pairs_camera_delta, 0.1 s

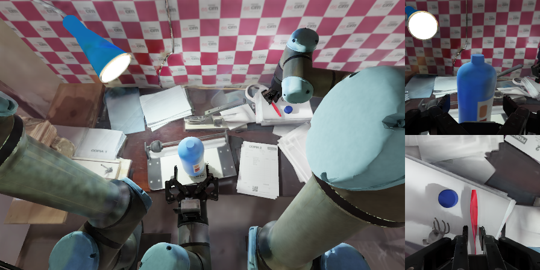R 292 -146 824, 5 36 93, -93 35 -9, 22. L -33 97 596, -5 -76 65, 100 -7 0, 88. Camera 748, -3 -44 -90

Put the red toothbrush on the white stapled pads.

R: position x=+0 y=-1 z=-1 rotation rx=+0.2 ry=-0.1 rz=+0.1 grip=+6 | L: position x=+0 y=+0 z=+0
